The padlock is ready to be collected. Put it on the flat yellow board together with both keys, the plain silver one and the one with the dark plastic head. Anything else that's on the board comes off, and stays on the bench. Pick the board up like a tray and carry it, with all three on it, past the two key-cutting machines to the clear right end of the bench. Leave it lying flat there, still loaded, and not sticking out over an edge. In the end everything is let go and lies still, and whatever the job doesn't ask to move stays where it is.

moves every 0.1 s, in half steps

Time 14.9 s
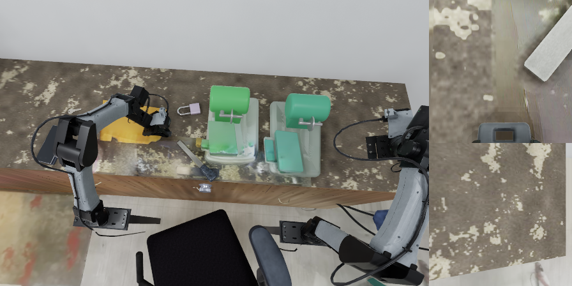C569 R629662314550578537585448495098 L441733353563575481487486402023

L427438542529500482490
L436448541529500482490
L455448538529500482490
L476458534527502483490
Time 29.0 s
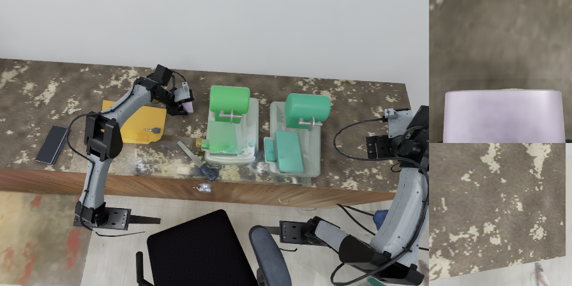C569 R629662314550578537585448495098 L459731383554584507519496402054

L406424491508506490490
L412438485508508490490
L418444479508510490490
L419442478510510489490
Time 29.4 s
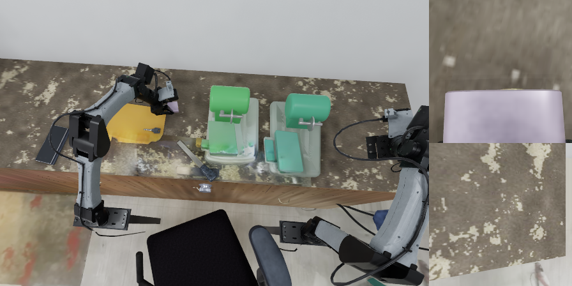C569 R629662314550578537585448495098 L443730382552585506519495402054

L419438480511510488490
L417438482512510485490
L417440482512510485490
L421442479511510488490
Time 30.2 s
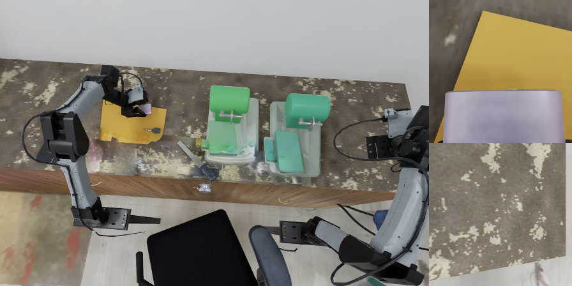C569 R629662314550578537585448495098 L414728378554584504517494402054

L436474481513510487490
L459474484513510487490
L482486483511508488490
L498494485509506487490
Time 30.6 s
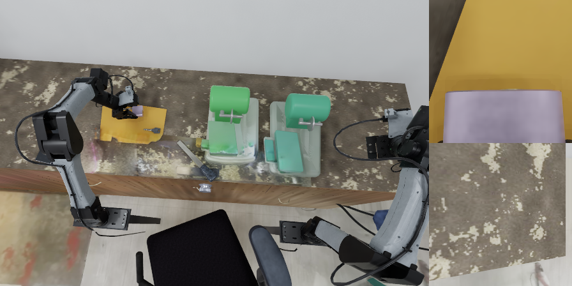C569 R629662314550578537585448495098 L406731377554584504514496401054

L505498485507506489490
L502494492507504489490
L502496492506502487490
L501498490504502488490
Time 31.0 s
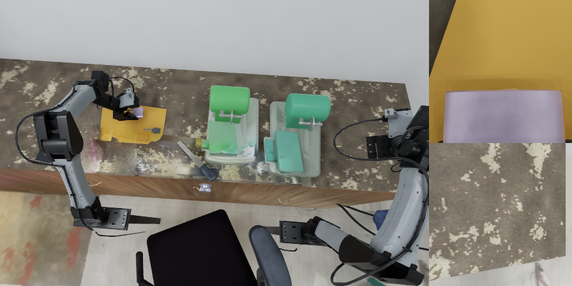C569 R629662314550578537585448495098 L406733377554584505512498401054

L501500487502500489490
L502502489502500489490
L502504489500500488490
L502504489500500488490
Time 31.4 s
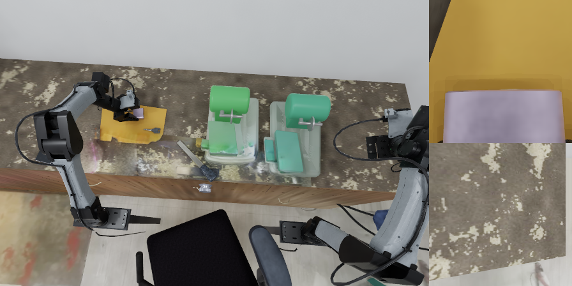C569 R629662314550578537585448495098 L406735377554584506512500401054

L502502489500500488490
L503500486500500488490
L503500486497500488490
L503498486497500488490
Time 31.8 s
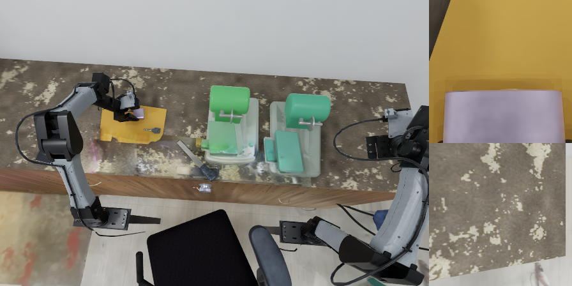C569 R629662314550578537585448495098 L406735377554584507512500401054

L502496489500500488490
L502496489500500488490
L502496489499500491490
L503494493498502494490
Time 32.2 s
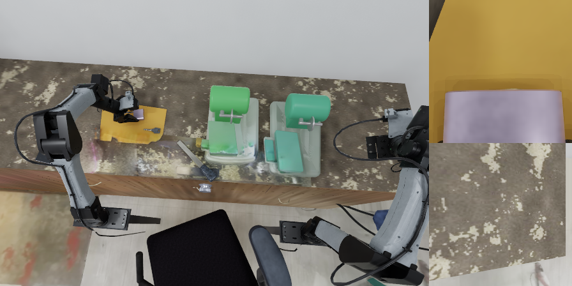C569 R629662314550578537585448495098 L406736376558582506513499401054

L502494496
L502494499
L500496500
L500496500
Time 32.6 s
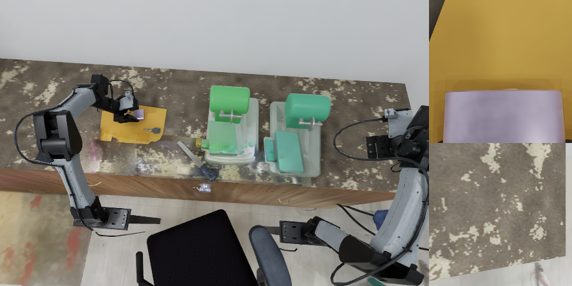C569 R629662314550578537585448495098 L406736376558581506512499401054

hold
L499496503
L499496503
L499496503
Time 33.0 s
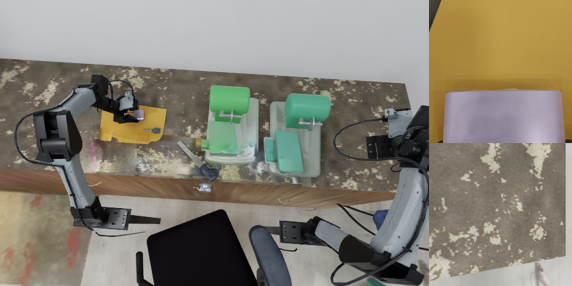C569 R629662314550578537585448495098 L406736375559581505512498401054

L499496503
L499496503
L499496503
L499490503504500500514
L499484503506500498514
L499464503509500499512
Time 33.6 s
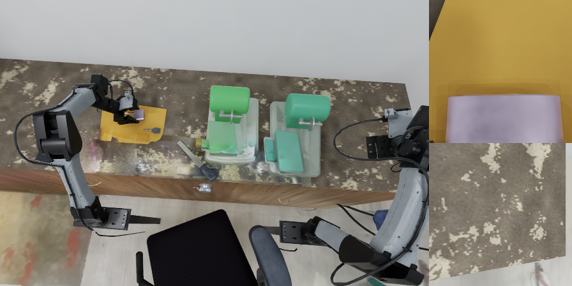C569 R629662314550578537585448495098 L407735376560580506512498401066

L496450500513498501500
L478432502509494506500
L463426498499488510500
L437444502494482513500
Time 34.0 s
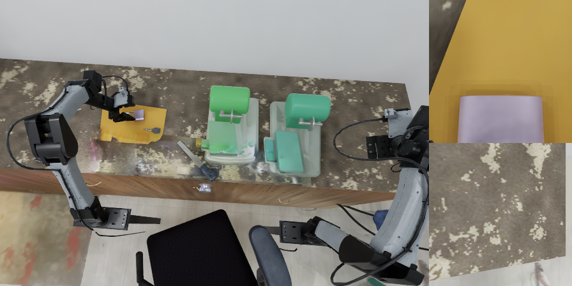C569 R629662314550578537585448495098 L404725375561579508514499401067

L419458514496478519500
L404476513493474523500
L399488512490472525500
L398498510490472525500
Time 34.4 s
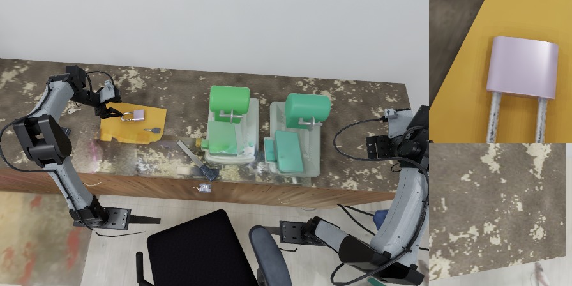C569 R629662314550578537585448495098 L391719377556582512527496404067

L397504509489470528500
L396514504487468527500
L397518502484466527500
L395518503484464527500
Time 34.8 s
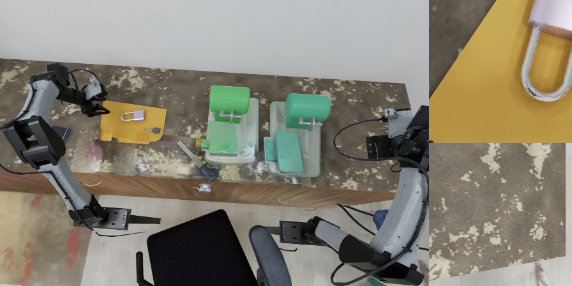C569 R629662314550578537585448495098 L376717378547586518542496409067

L395522503482464528500
L394526501479464527500
L395532498478462526500
L393536499478462526500
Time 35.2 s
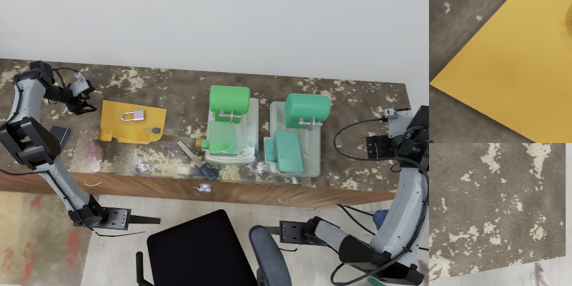C569 R629662314550578537585448495098 L361716379536591522557497418067

L394536497477464524500
L392534498479466523500
L392532498480466525500
L421532495482476521500
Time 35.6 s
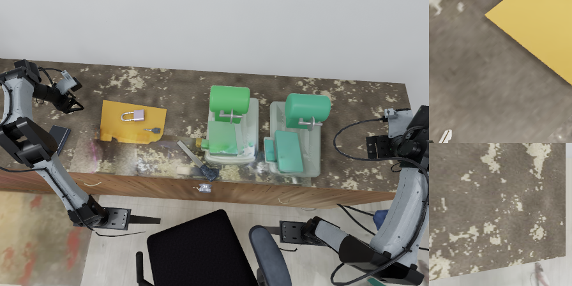C569 R629662314550578537585448495098 L346716379526594522570497429067

L430532495483478518500
L435532494484482515500
L431532496484482515500
L444534493485484514500
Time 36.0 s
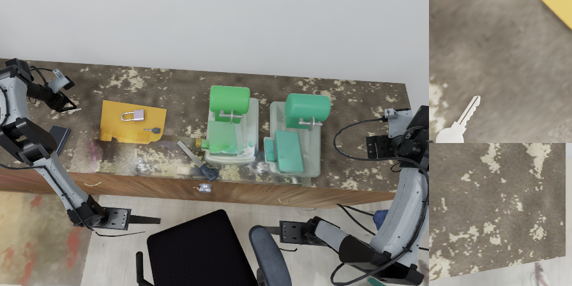C569 R629662314550578537585448495098 L338716379521595521575498434067

L449532494487488513500
L456530495487490513500
L456530495487490513500
L457534492486490511500
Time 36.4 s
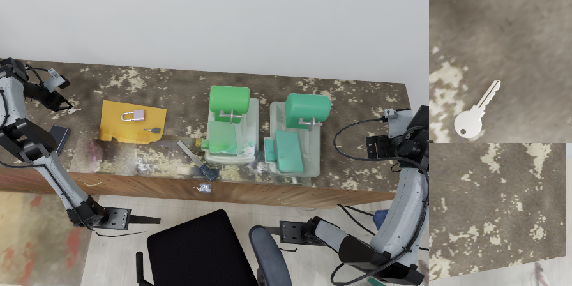C569 R629662314550578537585448495098 L334715380519596521577499437067

L460534492488490510500
L462534493488492510500
L464532492488492510500
L464532492488492510500
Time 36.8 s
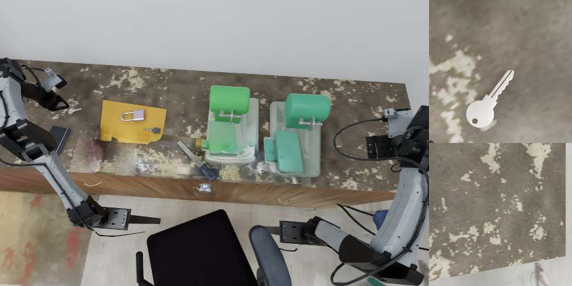C569 R629662314550578537585448495098 L330715380517596521579499438067

L469532492488492510500
L473534491488494510500
L480534491486494509500
L482534490486496509500
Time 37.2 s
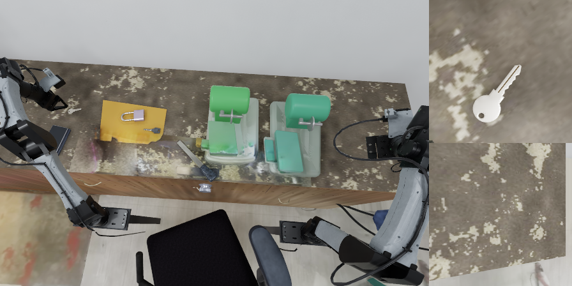C569 R629662314550578537585448495098 L329715380517596521579500439067

L483534492486496509500
L483534492486496509500
L486528492488496508500
L491516494492496505500
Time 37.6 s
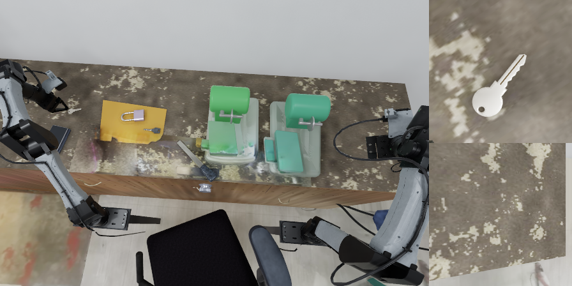C569 R629662314550578537585448495098 L327720379514598517580498440067

L493504497
hold
hold
L503502501
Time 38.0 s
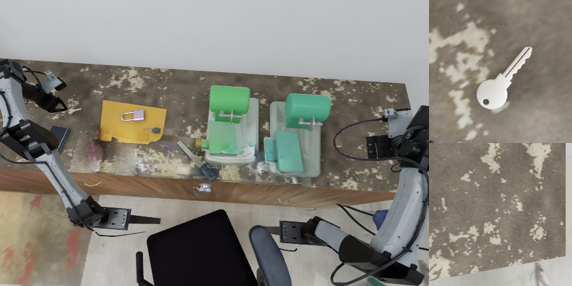C569 R629662314550578537585448495098 L326719379512598516581500441067

L503502501
L503502501
hold
hold
hold
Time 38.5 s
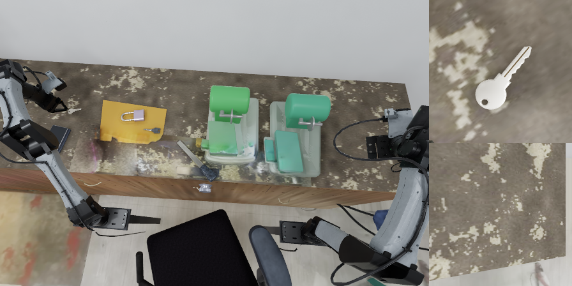C569 R629662314550578537585448495098 L326720379512598516581499441067

L502520506499502503486
L498540511495500508486
L496562509490500511493
L498568508486500511500
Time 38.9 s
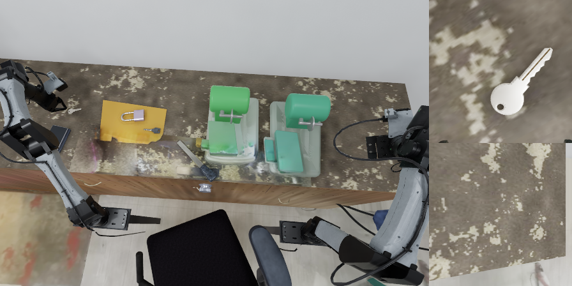C569 R629662314550578537585448495098 L324724380508598516581503442053

L504572507483500511500
L505554504486500509500
L499536506493500507500
L496522505
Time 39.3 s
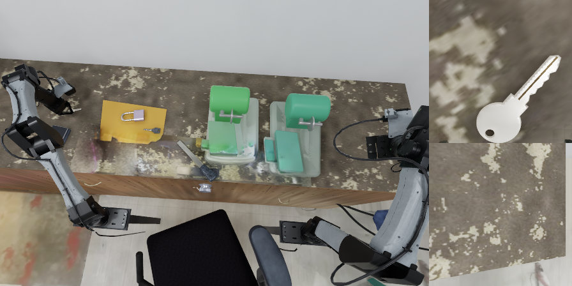C569 R629662314550578537585448495098 L325733380506599508581500442053

L497524507499500503500
L501528502
L504528495493500500500
L504532495492502498500
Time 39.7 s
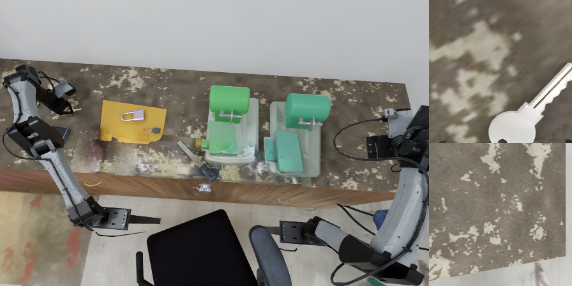C569 R629662314550578537585448495098 L324735381505599509581501442053

L505532497492502498500
L503526501
L502514503
L503510501
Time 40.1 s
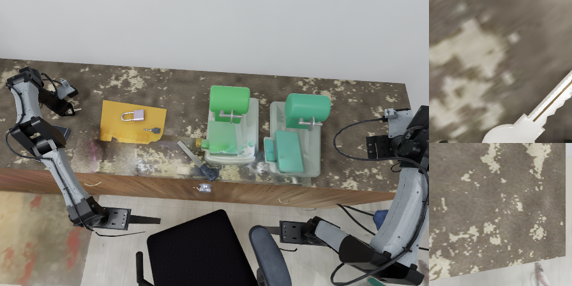C569 R629662314550578537585448495098 L324738381506600507581499442053

L504512500
L504512500
L505512497
L505510497
L505510497
L505510497
L505510497
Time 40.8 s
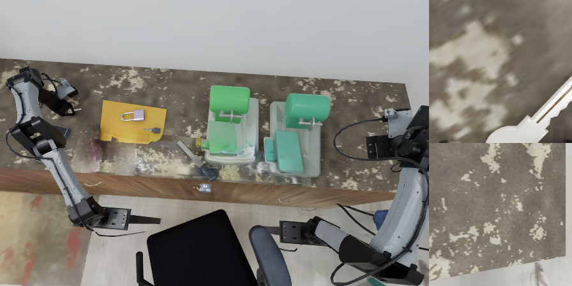C569 R629662314550578537585448495098 L324738381506600507581499442053

L505510497
L505510497
L505510497
L505510497
L505510497
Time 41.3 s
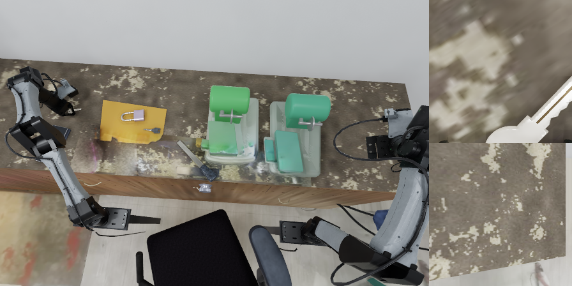C569 R629662314550578537585448495098 L324738381505600507581500442053

L505510497496500498460
L505510497496500498460
L505510497496500498469
L504508500499500498476
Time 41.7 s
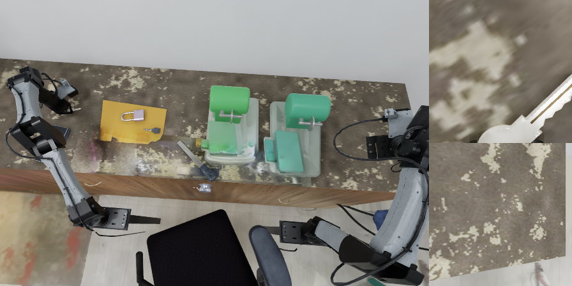C569 R629662314550578537585448495098 L324738381505600507581500442026

L504508500499500498476
L505508497496500498476
L505508497
L504508500
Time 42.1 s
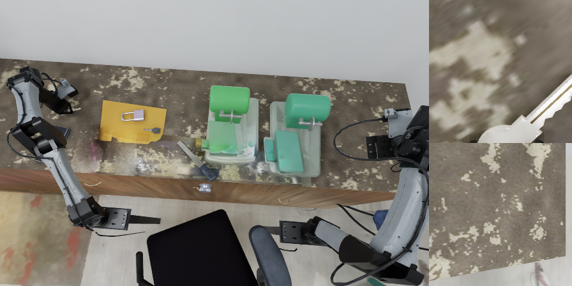C569 R629662314550578537585448495098 L324738381505600507581500442026

L504508500
L503508498
L503508498
L503508498
L505508497
L503508498
L503508498
L505508497
L504508500
L503508498
L503508498
L503492501503500501490
L503476501509500504490
L504460500509500504490
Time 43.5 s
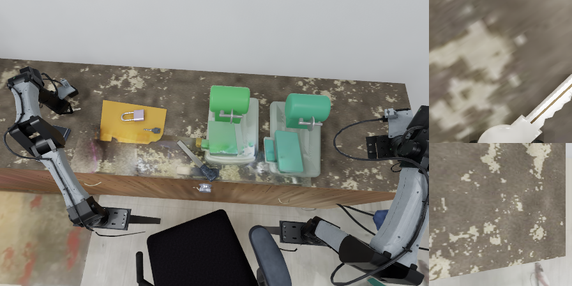C569 R629662314550578537585448495098 L324738381504600508581501442026

L506444498509498504490
L518424495507494503490
L530402495508488502490
L544394495506482501490
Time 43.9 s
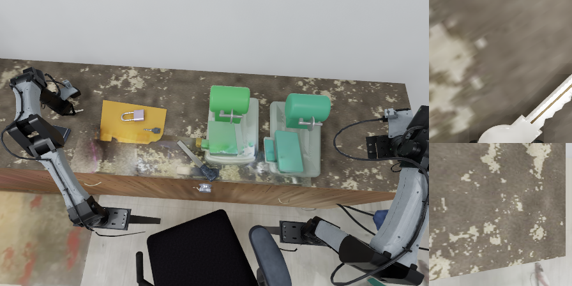C569 R629662314550578537585448495098 L329737379507600504583497444026

L553388495506478501490
L558398491508474505490
L562412486510472505490
L562422486513468509490
